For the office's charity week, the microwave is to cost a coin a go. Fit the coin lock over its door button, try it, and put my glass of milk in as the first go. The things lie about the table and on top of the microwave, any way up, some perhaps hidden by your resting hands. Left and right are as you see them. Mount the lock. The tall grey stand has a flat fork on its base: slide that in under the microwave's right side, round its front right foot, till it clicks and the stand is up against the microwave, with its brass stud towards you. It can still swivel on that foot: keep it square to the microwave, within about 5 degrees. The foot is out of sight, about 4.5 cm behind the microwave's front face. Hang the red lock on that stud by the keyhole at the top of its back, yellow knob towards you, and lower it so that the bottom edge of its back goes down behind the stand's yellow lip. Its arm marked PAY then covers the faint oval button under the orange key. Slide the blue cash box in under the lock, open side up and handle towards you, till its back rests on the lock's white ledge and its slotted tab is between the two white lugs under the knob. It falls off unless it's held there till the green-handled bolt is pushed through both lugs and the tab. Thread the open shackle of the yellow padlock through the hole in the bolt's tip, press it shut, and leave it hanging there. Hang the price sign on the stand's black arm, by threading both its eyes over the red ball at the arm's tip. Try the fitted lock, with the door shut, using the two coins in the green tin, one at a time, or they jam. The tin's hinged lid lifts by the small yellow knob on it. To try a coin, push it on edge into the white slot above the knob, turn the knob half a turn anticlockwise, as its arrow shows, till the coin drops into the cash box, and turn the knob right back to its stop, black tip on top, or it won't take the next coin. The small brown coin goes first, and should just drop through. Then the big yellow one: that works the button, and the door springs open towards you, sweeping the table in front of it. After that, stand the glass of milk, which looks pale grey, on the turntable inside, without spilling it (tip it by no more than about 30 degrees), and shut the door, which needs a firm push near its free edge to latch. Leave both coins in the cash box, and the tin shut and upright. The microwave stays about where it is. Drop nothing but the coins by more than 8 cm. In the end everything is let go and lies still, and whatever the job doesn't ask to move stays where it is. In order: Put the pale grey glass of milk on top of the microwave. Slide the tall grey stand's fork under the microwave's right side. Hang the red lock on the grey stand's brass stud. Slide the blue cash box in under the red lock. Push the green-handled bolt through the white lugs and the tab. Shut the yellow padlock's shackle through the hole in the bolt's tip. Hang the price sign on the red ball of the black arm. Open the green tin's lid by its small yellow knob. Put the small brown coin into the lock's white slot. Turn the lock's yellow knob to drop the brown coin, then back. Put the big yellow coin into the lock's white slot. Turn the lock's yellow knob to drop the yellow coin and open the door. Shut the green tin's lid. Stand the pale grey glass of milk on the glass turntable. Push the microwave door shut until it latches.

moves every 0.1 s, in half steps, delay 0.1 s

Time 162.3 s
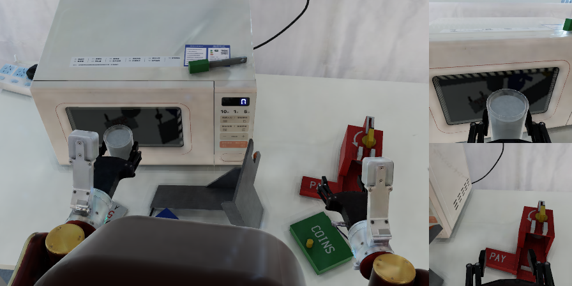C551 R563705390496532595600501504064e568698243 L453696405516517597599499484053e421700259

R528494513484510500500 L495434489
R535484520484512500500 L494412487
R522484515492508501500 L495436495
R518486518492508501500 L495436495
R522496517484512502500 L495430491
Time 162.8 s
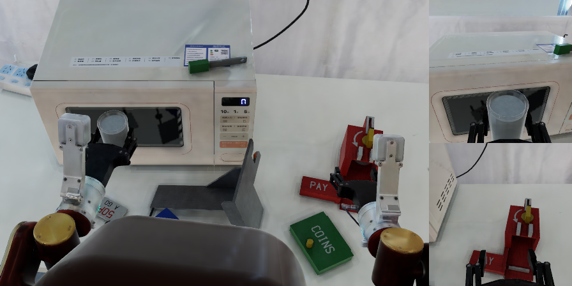C551 R570704392504543590600501496064e567699252 L453683402516517597599499484053e421700261

R525488525482514502500 L497406488
R514486518492510503500 L497434492
R513488521492510503500e500494544 L498436500
R519500520484512502500e497492557 L497430504
R520490528484512500500 L497404506
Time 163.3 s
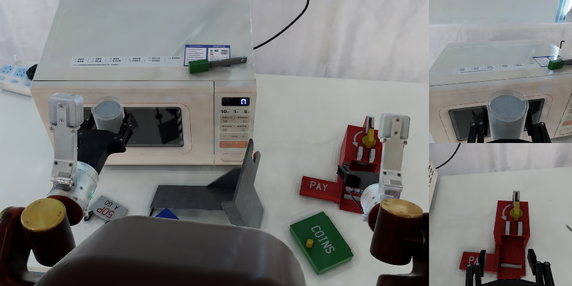C551 R575704396512556582599501485064e564699264 L453670401516518597599500484053e422700266

R509488521492508501500 L497434504
R506490517496508502500 L498438516
R512498513492508501500 L499438526
R510498515490508501500e555480533 L500416534e503480588
R515494510494506497500 L499444522e493482559
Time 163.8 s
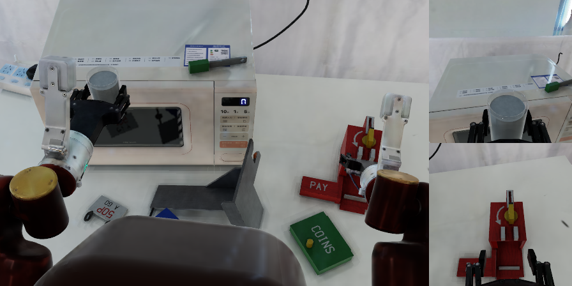C551 R577704400517564575597502477064e564696275 L453654404516517597599499484053e425698280

R507494507 L500454534
Re522496499 L505462552
Re528494498 L506448564
R504498499 L505466538
L505486542e486478536
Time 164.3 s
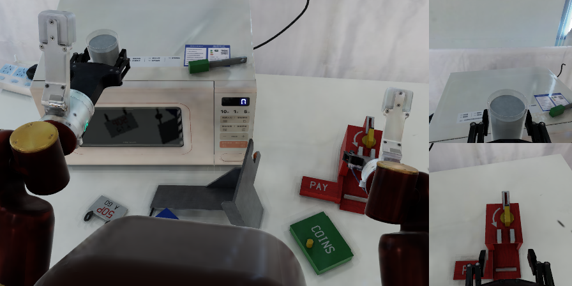C551 R578703401519565574597500475064e571694277 L453644415515516598599500485053e425693295

L508502562e480476537
Re528492498 L503502574
Re536490497 L504498546
R506498501 L504504546
L502508560
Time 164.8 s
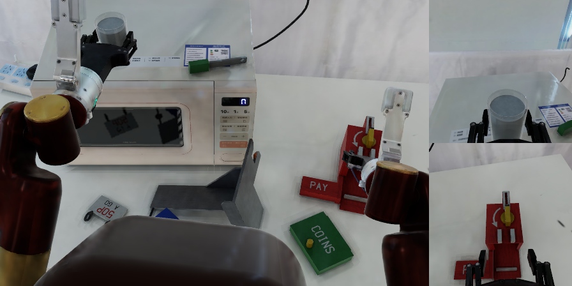C551 R578703400519565574597501475064e574693277 L455645426516517597599499484053e423689303

L499514573
Re532490498 L498504547
Re540486499 L500504546
R508500499 L501506558
L502510562
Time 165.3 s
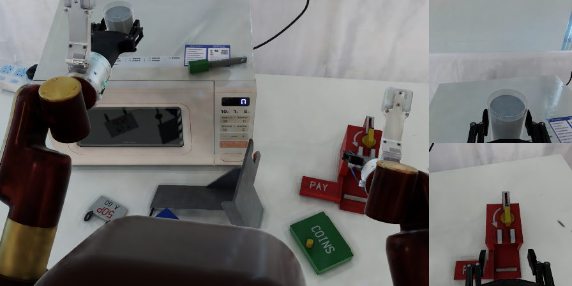C551 R578703401519565574597500475064e580691277 L456650441516516597599499484053e424684309

L501504540
Re534486500 L502504530
Re542482499 L500508528
R508498501 L501510526
L500502516
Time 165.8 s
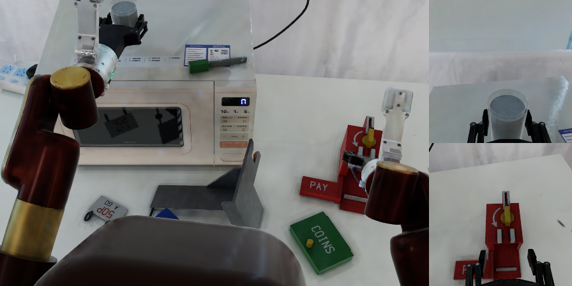C551 R578703401519565574597500475064e585689276 L457654451516517597599499484053e425681313

L502500512
Re528484500 L499500510
Re534480500 L499504508
R506498499 L499502508
L499502506
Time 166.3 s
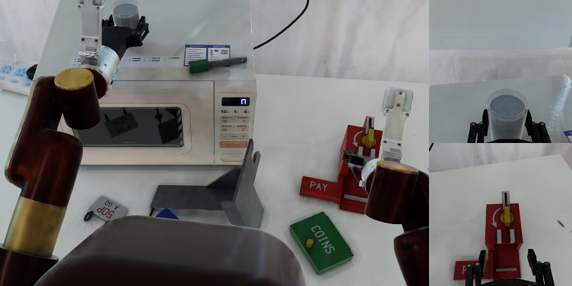C551 R578703401519565574597500475064e589686277 L457657453516517597599499484053e425680314

L501502504
Re520486501 L500508502
Re520486501 L500506502500500502519
R504498501 L500506500500500502519
L498506500500500502516
